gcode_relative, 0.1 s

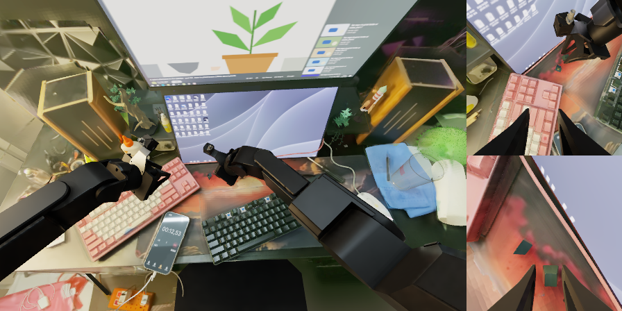R 535 67 16, 23 44 -87, 89 -46 -1, 28. L 462 212 163, 49 -42 -77, -65 -76 0, 31. Base. Camera 218 24 655, 51 0 -86, -1 -100 -1

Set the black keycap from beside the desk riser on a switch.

T1 G91 G1 X0.5 Y-0.2 Z0.1
T2 G91 G1 X0.0 Y0.0 Z0.0 A0.0 B0.0 C0.0 S32.7
